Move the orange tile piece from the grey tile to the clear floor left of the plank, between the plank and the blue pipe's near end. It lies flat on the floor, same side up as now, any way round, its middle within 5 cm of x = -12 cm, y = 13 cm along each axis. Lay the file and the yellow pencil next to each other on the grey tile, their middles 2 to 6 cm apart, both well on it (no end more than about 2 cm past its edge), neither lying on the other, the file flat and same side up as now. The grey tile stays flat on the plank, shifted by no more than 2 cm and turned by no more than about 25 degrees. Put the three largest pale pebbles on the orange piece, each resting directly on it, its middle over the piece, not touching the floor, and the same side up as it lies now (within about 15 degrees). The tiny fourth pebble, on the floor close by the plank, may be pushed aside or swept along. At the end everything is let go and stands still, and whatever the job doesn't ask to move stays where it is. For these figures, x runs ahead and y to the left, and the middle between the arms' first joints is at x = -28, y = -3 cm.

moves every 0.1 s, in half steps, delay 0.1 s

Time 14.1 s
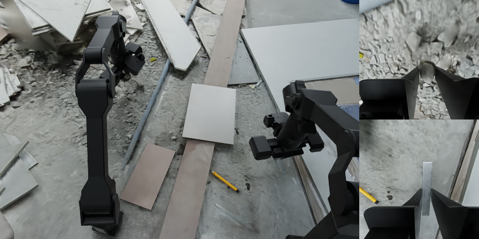C553 R574665337501600500599499517011 L450669426500599515453513413021

R500494500
hold
hold
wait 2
R491498506500496500490 L502502485500496498490
R485498512500490500490 L508500473500494500490
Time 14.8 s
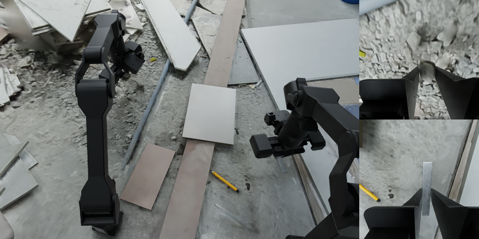C553 R574664338501600500599499517011 L450668425500599515453513413021

R474498521502480500490 L517504438500486498504
R468498527500474500490 L523500412500478498500
R457498536500466500490 L529502385500472498500
R449496542502460500490 L534500374500470500490
R438496549502452500490 L534500366500468498490
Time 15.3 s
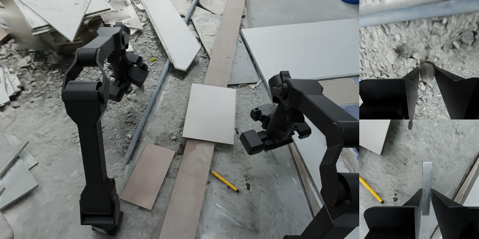C553 R566663344501600501593499537011 L455668405498599514468513406021

R433496554502446500490 L536500363500468498490
R431496554502444500490 L534500364500466498504
R429496555500444500490 L534500366500466498500
R428494557502444500490 L534500364500466498500
R428494557502444500490 L534498364500468498500
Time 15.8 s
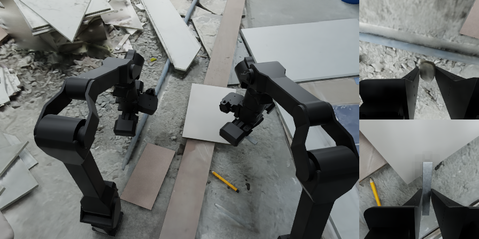C553 R550663358499600502566499575011 L463667370494599513496513401021

R435494554502448500490 L534498364500468498490
R438494549502450500490 L534498364500468498490
R445496545502456501490 L534500364498468499504
R449498542502460500490 L536500363498468499500
R464508528500472500490 L529510385500472498500
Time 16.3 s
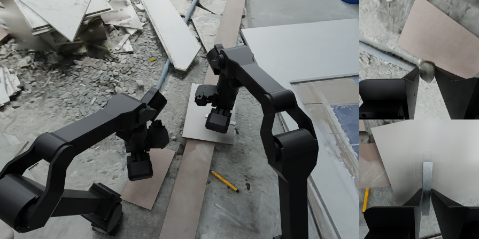C553 R534662371498600503529498596011 L472665336490599510523512404021

R480516518500482500490 L522524406498478499490
R490520511500490500490 L513538447498486500490
R492518508500494500490 L509546477500492500504
R495514503 L503540495
R498516500 L502528500
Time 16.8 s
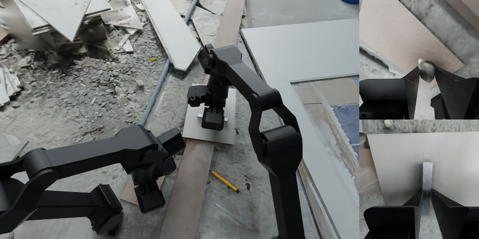C553 R529666375497600502517499599011 L475673320488599508537512408021

R500510500500498500518 L500512500500500500519
R500502500500500500518 L500504498500502500519
R500500500500500500516 L500500500500500500512
hold
hold
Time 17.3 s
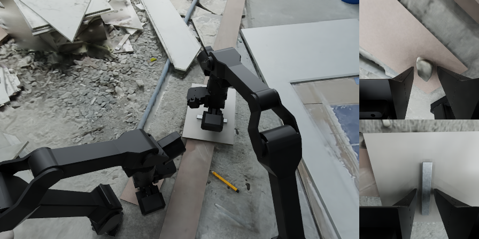C553 R529667375497600502516498599028 L475675320488599508537512408039

hold
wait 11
R500488500 L500490500
R500474498 L500482500
R501468489498516500506 L501472506501498498507
R502468483498534500506 L499468511501496498507
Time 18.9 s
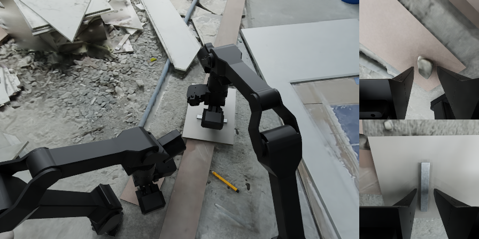C553 R529664375497600502518498598029 L475673320488599508537512408041

R504482474499558502500 L498466523501490498500
R504496466500574502500 L496466532501488498500
R505506462499582502500 L492480551503478495500
R505508462499582502500 L490492566504472493500
R505506464499582502500 L488498583504464491500
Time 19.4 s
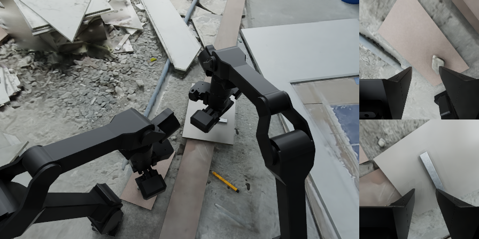C553 R530661367499600504567498574034 L474666329489599509549513414046

R505508462497582503500 L490498591504460491500
R505506464499582502500 L489500596504458491500
R505506462499582502500 L490498598506458490500
R507506461497582503500 L488498598505458488500
R505506462499582502500 L487498596505458488500
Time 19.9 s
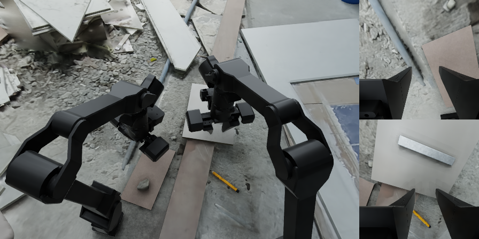C553 R532662357501600503599498512034 L472666351494599510577511437046

R505506462499584502500 L487500596505458488500
R505508462497584503500 L487500596506456490500
R505506462497582503500 L489498596506456490500
R505504462499582502500 L489496596506458490500
R505506462499582502500 L489500594503458489500
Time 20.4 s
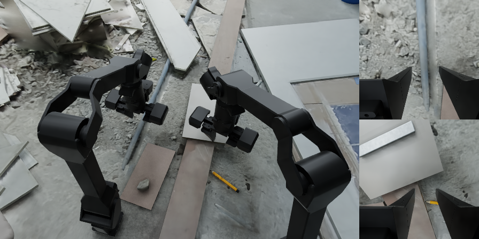C553 R533663347503600501582498443034 L469667376498599513595506470046

R505506462499582502500 L487498596505458488500
R505506462499582502500 L489498596505458488500
R507506461497582503500 L491498593505458488500
R504506460497582505500 L489498594503458489500
R504506460499582504500 L489496594503458489500
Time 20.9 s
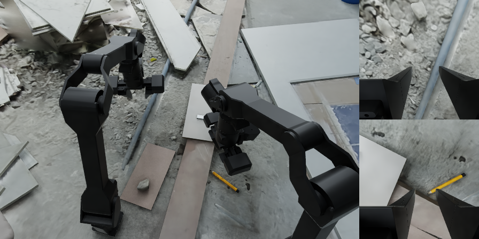C553 R534664338503600499524498403034 L466667400501599517600498507046

R502506460499582502500 L489496587506460490500
R505508462499582502500 L490498577504464491500
R505506462499580502500 L493498564504472491500
R505506464499578504500 L493498555502476493500
R503504472499558502500 L496500540501482496500
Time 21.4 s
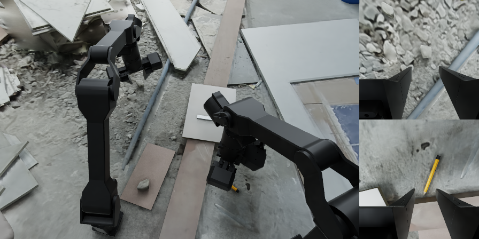C553 R534665329501600499455499411034 L464667420502598520592491537046

R502502483499540502500 L499500527501488496500
R500500492498518500500 L499500513501494498500
R501502496500506500500 L501500504
hold
hold
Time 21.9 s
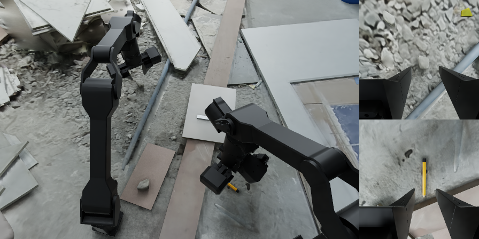C553 R535665325500600498434499425034 L464667424502598521589489544046

hold
hold
R500516500 L500514502500498500500
R498532500 L499528504500496498500
R500552498500498500500 L500546508500496498500
R500562500 L499556511500496498500
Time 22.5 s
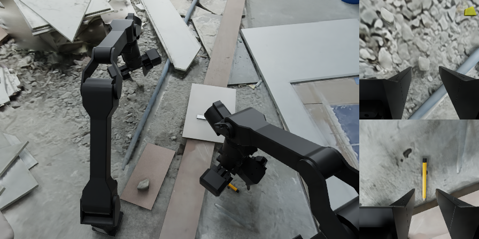C553 R535669325500600498435499424034 L464671425502598521588488545046

R500548500 L500546508
R500530500 L501530506
R500514500500500500465 L501512504500500500467
R500506498498498500465 L500504500500500500467
R500502500500500500481 L500500498500500500481
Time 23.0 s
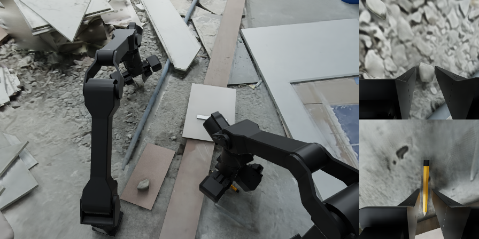C553 R535678325500600498435499424012 L464679426502598521588488547026

L500502498498500500493
L498500500500500500493
L498500500500500500493
R510496498 L501492498
R521494495 L500480498
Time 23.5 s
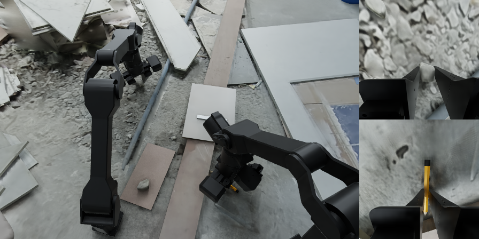C553 R535678325500600498436499424005 L464679426503598521588488547021

R523482492 L499462494
R521472495 L498446492
R511450495 L500452494
R504432499 L499466496
R498442500 L500484498
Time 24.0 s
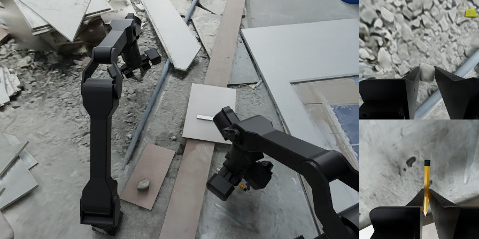C553 R539670324500600499436499424005 L464669425503598521588488547021

R500462498 L500494500
R500484502
R500494500
hold
hold
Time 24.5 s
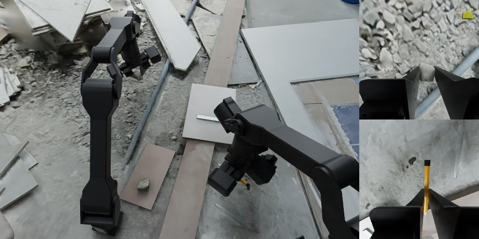C553 R539664324500600498436499424005 L463668425503598521588488547021

hold
R498500509500496500496 L502500485
R494498518500492500496 L505502472500504500490
R492498527500490500496 L513502437500510500490
R492498533500488500496 L519500411500516500490
R487496547502482500496 L522502383498520500504
R484494558502478500496 L527502369498522500500
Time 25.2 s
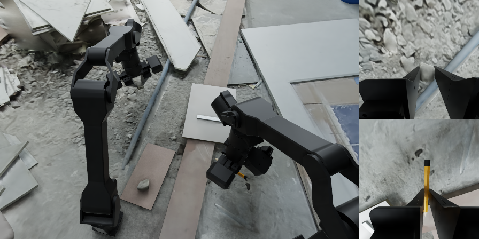C553 R537663330500600498442499419005 L466668411504598520591488540020

R480494567502474501496 L527500363500522502490
R479496573502472501496 L527500363500522500490
R479494580502470501496 L527498363500522500490
R477494580502470500496 L527498363500522500504
R479494571500472500496 L527498363500522500500
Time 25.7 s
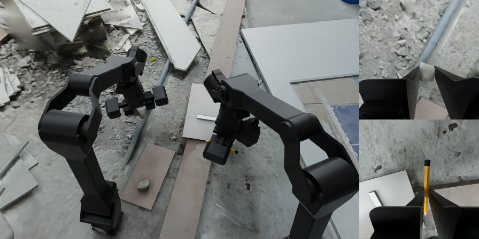C553 R532662348499600500462499407005 L472667376508598519597488522020

R481496565502476500496 L527498363500522500490
R483500554500480500496 L527498363500522500490
R486502549502482500496 L527498363500524500490
R490510533500486500496 L523508387500518500504
R494516524500490500496 L518522407500514500500
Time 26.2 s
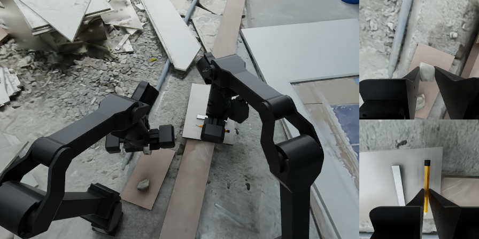C553 R528663362499600500481500402005 L479666342511598517599488502020

R497520513 L510538448500508500490
R498516509 L504548476
R499514504 L501540496
R500514500 L502526500500500498504
R502510500500498500518 L500512502500500500520
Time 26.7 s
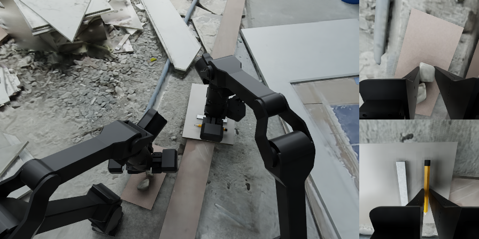C553 R527666365499600499484499401005 L480674332512598517599488497020

R500504500500498500518 L500504500500500500519
R500500502500500500515 L500500500500500500512
hold
hold
hold
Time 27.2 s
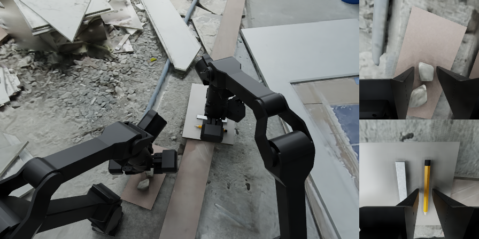C553 R527667365499600499484499401022 L480675332512598517599488497038

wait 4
R500492500 L500486500
R500484500 L500472498
R501478498502500500540 L495456514502498500505
R505476495502500500540 L488448526502496500505
R511470493502498500540 L473464565506492500500
R515468488500498500528 L461486592506490500500
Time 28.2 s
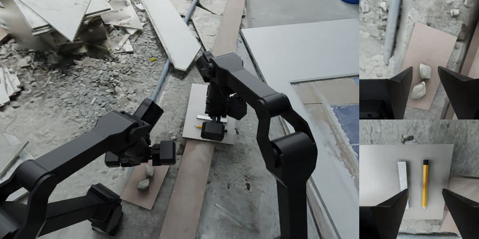C553 R527663364498600500484500401064 L479667336512598518599488500043

R530470478502498500514 L451500616509486502500
R542476469504496499500 L447500627509484502500
R550478463506494499500 L446500629508484500500
R554480460505494497500 L446498629509484502500
R557478457505494497500 L448498629511484501500
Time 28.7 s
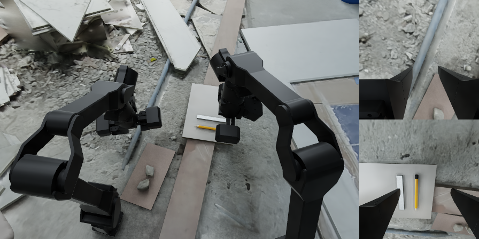C553 R536656357499600503488502401086 L467667366508596525599489511043

R561476456506494499500 L448498629510484499500
R563476455505492497500 L445498627508484500500
R561474454505492497500 L445498627509484502500
R559476454505494497500 L445496627509484502500
R559476454506494499500 L446496629509484502500
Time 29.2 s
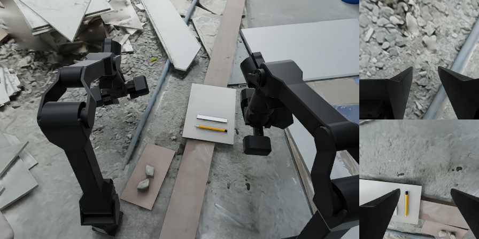C553 R551650347500600508494508400086 L454667398504594533596488524043

R552478460506494499500 L446494629509484502500
R545480466504494499500 L445496627508484500500
R534486473 L452496613508486500500
R531488476501498498500 L457496598508486500500
R522492482 L472498567504490501500
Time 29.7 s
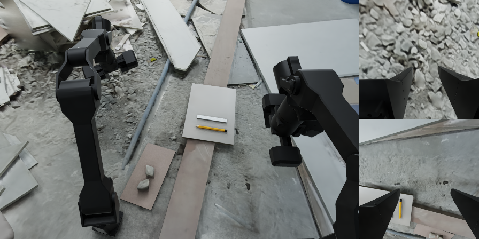C553 R563645338501599511498511401086 L441668428498592539592487536043

R515494488502498500500 L480496544504494501500
R508498492 L490500519
R503498495 L498502507
hold
hold
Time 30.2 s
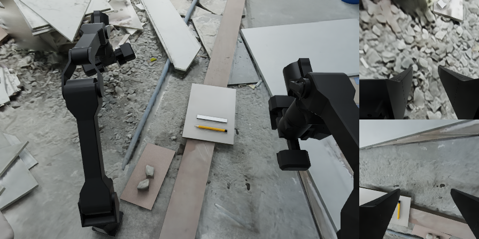C553 R566643336501599512499512401086 L438668436496591541591487539043

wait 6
L499512504495510503500
L498528507491518506500
L497544513492518508500
L499550519493516506500
L496540516495508503500
L499528511
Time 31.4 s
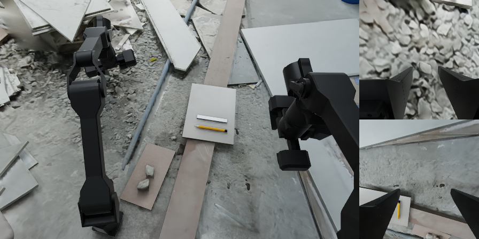C553 R566643336501599512499512401086 L438677439497593536596492529043

L499512504500500500467
L500504502500500500467
L502500501500500500481
L500500500500500500492
L500500500500500500493
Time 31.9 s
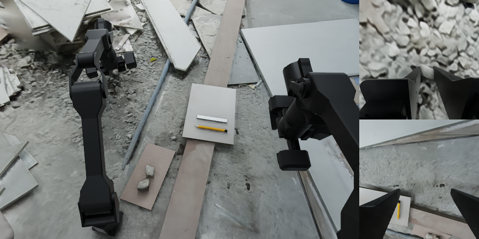C553 R566643336501599512499512401086 L437679440496593535596493528018

L502500500500500500493
L502488500
L499482496
L500460492
L501446487
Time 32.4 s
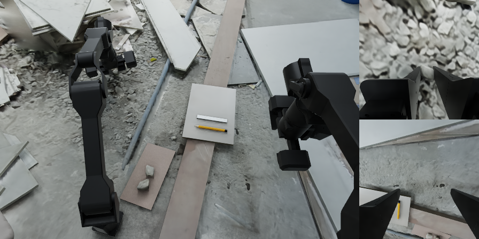C553 R566643336501599512499512401086 L438677439496594535596493528018

L501454489
L500470494
L501488498
L502494500
hold
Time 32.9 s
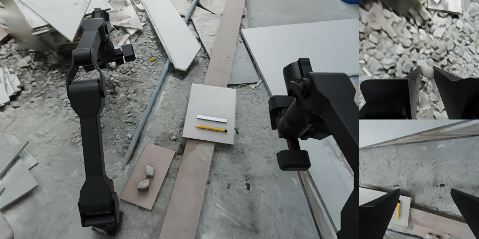C553 R566643336501599512499512401086 L438669438496593535596493528018

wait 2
L505498488500502500490
L511498477500506500490
L528502446500512500490
L541502424500518500490
L555502398500522500490
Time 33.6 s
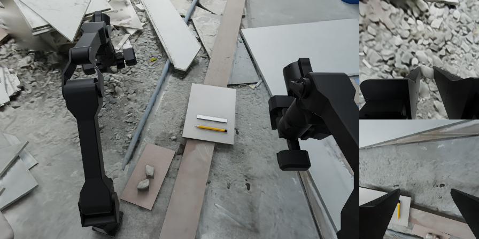C553 R566643336501599512499512401086 L441668430498593536597493523018

L560500386500526500490
L564502379498526500490
L564500379498526500490
L562500377500526500490
L562500379500528500490
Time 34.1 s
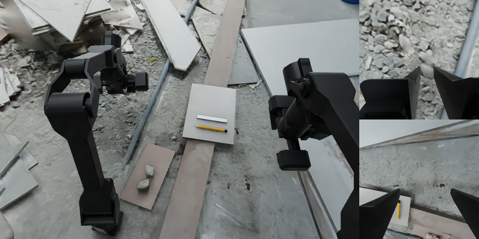C553 R566643336501599512499512401086 L456667401506594535600493501018

L564500379500526500490
L564498379500526500490
L564498377500526500490
L562498377500526500490
L562500377498526500490
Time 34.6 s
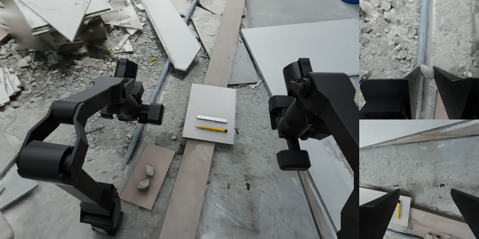C553 R566643336501599512499512401086 L472666370514593533597493478018

L562498379498526499490
L551512400500520500490
L540528420500516500490
L522540455500508500490
L512546481
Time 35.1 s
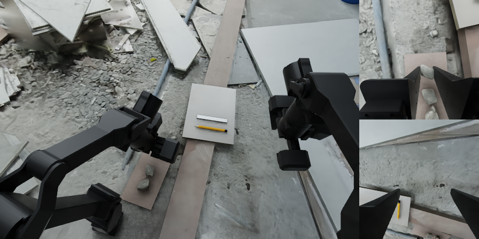C553 R566643336501599512499512401086 L484669346520593530592493461018

L503538497
L500528498
L498512500498502500518
L500504498498502500518
L500500500500500500514
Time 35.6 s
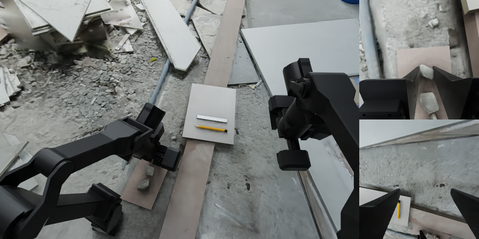C553 R566643336501599512499512401086 L485675344520593530591493460029

hold
hold
hold
hold
L500488500
L500476500
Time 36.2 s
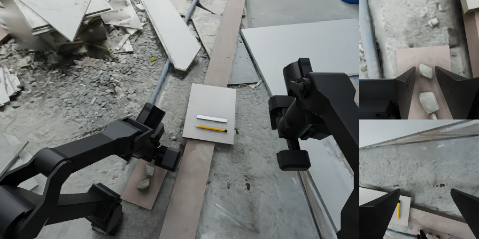C553 R566643336501599512499512401086 L485675344520593529591493460033

L491452506498496500540
L480436509497492503540
L448432530491476504538
L421440545485462506516
L402444554481454507500
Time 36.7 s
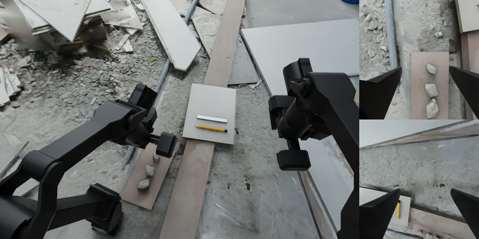C553 R566643336501599512499512401086 L478662348515595527596493471084

L401444556481452507500
L411450549483456506500
L424456542485464506500
L450472529490476502500
L468482519494484501500
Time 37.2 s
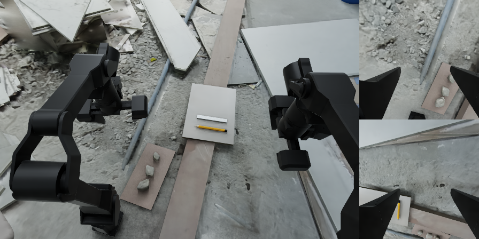C553 R566643336501599512499512401086 L457650361502599516600497507086

L485492508498492500500
L495496503
hold
hold
hold
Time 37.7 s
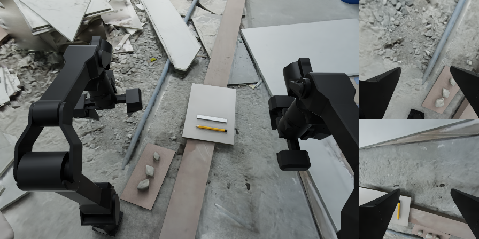C553 R566643336501599512499512401086 L454648362501599514599497513086

hold
hold
hold
hold
hold
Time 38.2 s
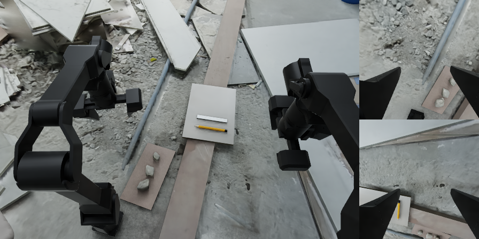C553 R566643336501599512499512401086 L454648362501599514599497513086

hold
hold
hold
hold
hold
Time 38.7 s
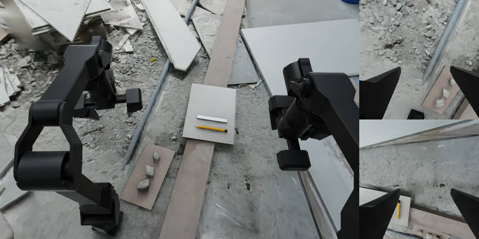C553 R566643336501599512499512401086 L454648362501599514599497513086

done
